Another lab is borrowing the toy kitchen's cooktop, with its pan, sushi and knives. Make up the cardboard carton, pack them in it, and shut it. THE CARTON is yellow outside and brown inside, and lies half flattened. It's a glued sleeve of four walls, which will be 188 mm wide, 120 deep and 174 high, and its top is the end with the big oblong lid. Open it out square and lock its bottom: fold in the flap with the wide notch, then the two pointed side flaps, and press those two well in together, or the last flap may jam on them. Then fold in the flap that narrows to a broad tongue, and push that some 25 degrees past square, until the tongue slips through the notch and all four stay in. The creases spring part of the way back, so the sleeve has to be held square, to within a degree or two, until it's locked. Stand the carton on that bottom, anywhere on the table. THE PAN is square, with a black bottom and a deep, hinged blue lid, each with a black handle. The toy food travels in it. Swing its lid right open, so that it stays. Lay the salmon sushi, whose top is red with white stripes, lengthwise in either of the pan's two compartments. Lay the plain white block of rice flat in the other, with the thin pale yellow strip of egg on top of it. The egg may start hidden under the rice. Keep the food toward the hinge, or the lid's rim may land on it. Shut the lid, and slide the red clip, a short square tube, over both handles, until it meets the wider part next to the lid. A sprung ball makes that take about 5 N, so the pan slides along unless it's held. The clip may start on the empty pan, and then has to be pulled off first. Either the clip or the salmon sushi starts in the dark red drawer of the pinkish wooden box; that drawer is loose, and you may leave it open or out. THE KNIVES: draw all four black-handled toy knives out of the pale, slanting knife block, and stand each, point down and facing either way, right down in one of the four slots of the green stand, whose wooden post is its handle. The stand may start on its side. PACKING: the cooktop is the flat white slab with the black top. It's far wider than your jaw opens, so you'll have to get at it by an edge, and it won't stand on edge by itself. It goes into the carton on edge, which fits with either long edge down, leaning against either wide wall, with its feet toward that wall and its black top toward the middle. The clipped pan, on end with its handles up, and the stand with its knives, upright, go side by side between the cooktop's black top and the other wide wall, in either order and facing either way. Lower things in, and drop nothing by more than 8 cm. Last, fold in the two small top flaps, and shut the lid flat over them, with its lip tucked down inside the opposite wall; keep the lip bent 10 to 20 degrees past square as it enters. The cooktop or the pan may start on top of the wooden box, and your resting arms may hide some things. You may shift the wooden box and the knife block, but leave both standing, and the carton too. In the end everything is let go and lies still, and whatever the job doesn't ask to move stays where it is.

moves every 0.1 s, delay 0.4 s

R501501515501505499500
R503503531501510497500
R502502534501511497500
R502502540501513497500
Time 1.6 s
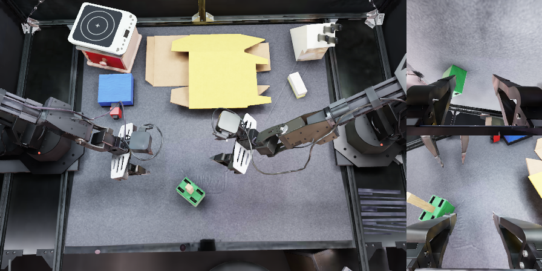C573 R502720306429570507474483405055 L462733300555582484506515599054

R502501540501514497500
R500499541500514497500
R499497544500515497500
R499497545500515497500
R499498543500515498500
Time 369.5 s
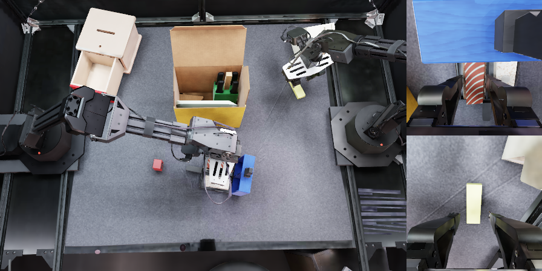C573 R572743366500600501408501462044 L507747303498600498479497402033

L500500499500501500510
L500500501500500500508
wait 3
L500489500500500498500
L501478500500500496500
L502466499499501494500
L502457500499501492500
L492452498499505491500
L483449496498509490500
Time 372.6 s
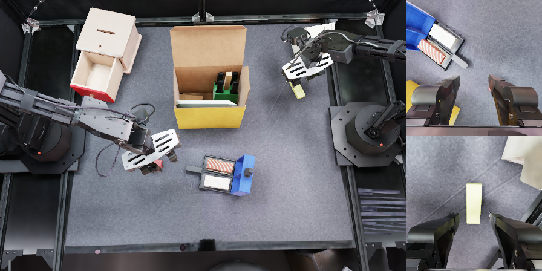C573 R572743366500600501408501462044 L473724300534593485411526463043

L483506506508517488500
L485506507508516487500
L485507507509516487500
L486507507510516488500
L486508506510516488500
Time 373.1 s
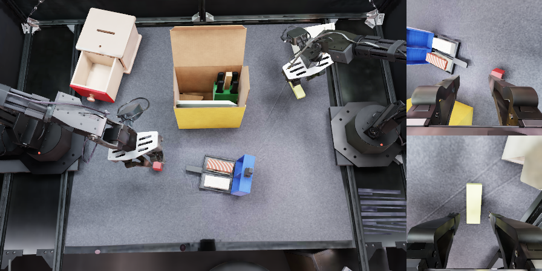C573 R572743366500600501408501462044 L467723301547586482412546492043

L486510507511515488500
L486509508511514488500
L486510507513514489500
L488510507513513488500
L488512506514514489500
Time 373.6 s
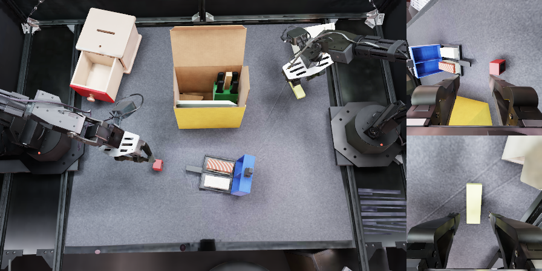C573 R572743366500600501408501462044 L461723303560578480425563521043

L487513506515514489500
L488514504516514490500
L489514503516515490500
L490517502518515492500
L491518502518515493500
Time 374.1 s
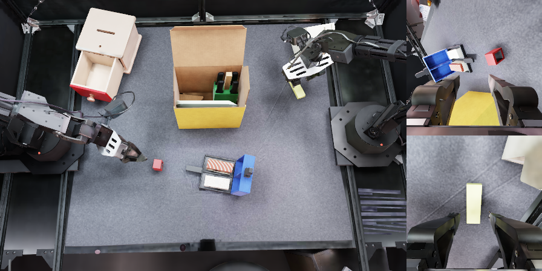C573 R572743366500600501408501462044 L457723305570568481445569547043

L493519501519514494500
L494519501519513495500
L495520501518512496500
L495521500518512496500
L496521500518512497500
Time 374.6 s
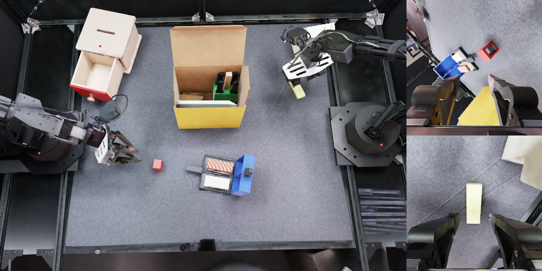C573 R572743366500600501408501462044 L454725306577561482469561573043

L496520500519513497500
L496520500519513497500
L497519500520513497500
L498518500520513497500
L498518500520513497500
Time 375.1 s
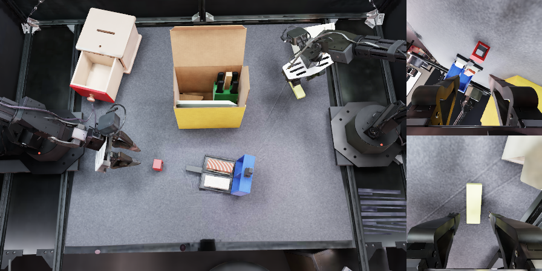C573 R572743366500600501408501462044 L454730305579559484489540591043

L499517500515509499500
L499515499511506500500
L500514499508505502500
L502512499507505501500
L504511500507504501500
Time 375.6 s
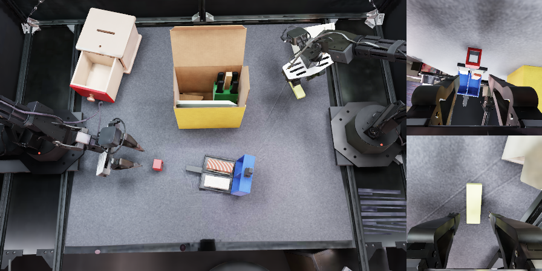C573 R572743366500600501408501462044 L455735304580558486508512599043

L503508501506503500500
L500506501503501501500
L498506501
L498505501
L499505501
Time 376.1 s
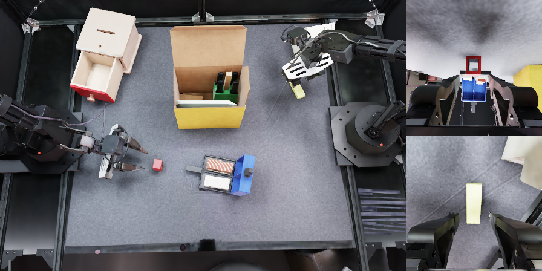C573 R572743366500600501408501462044 L456739303579560487515501599043

L498505501
L499503500
L499502500
L499502500
hold
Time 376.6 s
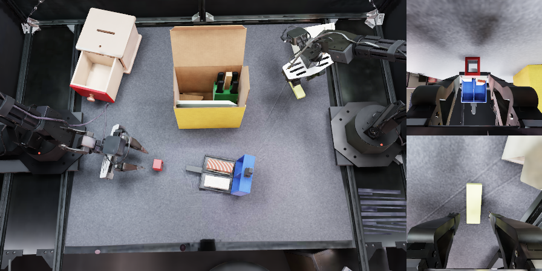C573 R572743366500600501408501462044 L456739303579560488515500599043

hold
hold
hold
hold
hold
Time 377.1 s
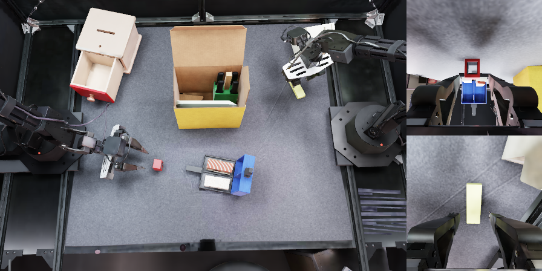C573 R572743366500600501408501462044 L456740303579560488515499599043

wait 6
R500507500
R500513500
R501514500
R502514498
R503513497
R503513496
R503512496
R503510496
R503509496
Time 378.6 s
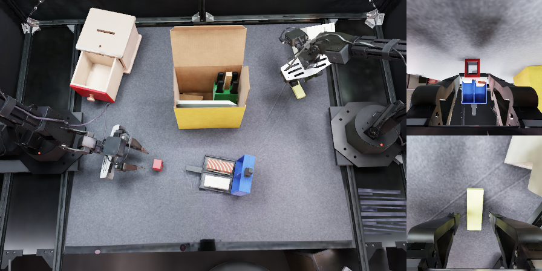C573 R571747367499600502408500462044 L456740303579560488515499599043

R503509496
R503507496
R503505496
R502503496
R503503497
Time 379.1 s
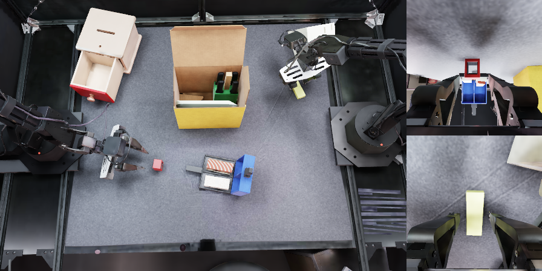C573 R571750367499600502407500462044 L456740303579560488515499599043

R503503496500500500460
R503503496500500500460
R502502497499500499470
R502501498499500499476
R502501498499500500476
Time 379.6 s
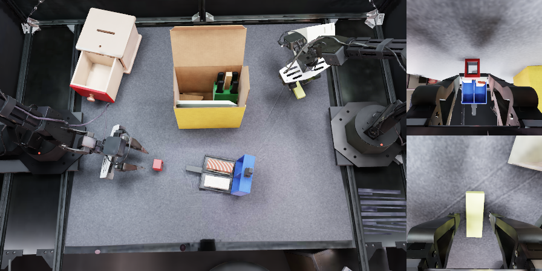C573 R571751367499600502407500462037 L456740303579560488515499599043

R501502498499500500476
R501500499
R501499498
hold
hold
hold
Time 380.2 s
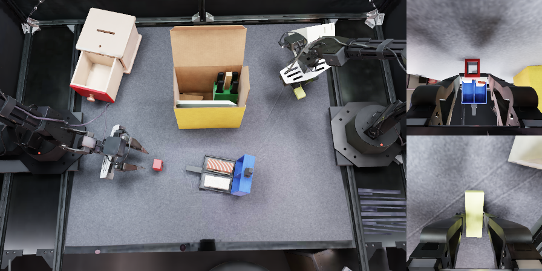C573 R572751367499600502408500462025 L456740303579560488515499599043

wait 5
R499489501
R499477502
R497463503501498501490
R495454506502496501490
R495443507502492501490
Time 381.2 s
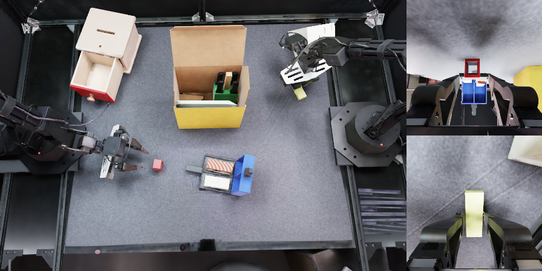C573 R572751366500600501407500462025 L456740303579560488515499599043

R495435507502490501490
R495430506502489502490
R495429504502489501490
R488434494502490501490
R482438483502489501490
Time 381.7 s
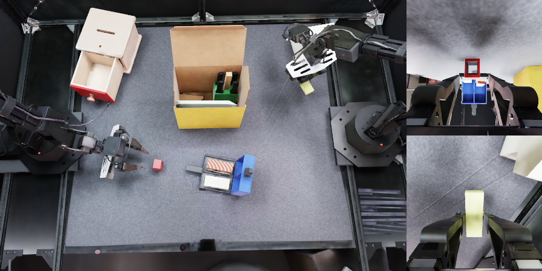C573 R573734365501600499410501456025 L456740303579560488515499599043

R476455474502489502490
R474470470502491502490
R474481469502492502490
R480486480502495502490
R480490479502495502490
